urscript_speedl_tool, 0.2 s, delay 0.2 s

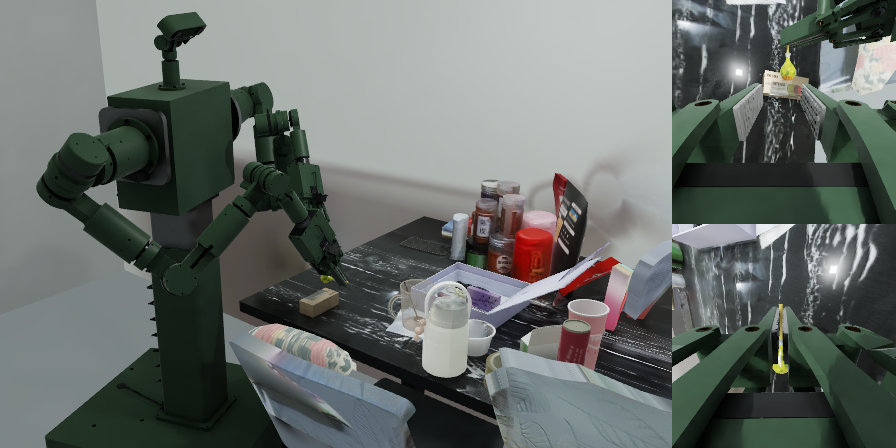R 15 761 1681, 42 84 35, -45 53 -72, 3. L -50 704 1771, 17 87 -47, -56 -30 -77, 42. Camera 854, 0 34 94, 100 0 0

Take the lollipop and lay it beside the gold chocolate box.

speedl(in_tool([0.000, 0.000, 0.000, 0.00, 0.00, 0.00]), a=5) # right
rq_move(255) # right
speedl(in_tool([-0.002, 0.000, -0.007, 0.00, 0.00, 0.00]), a=5) # left
rq_move(126) # left
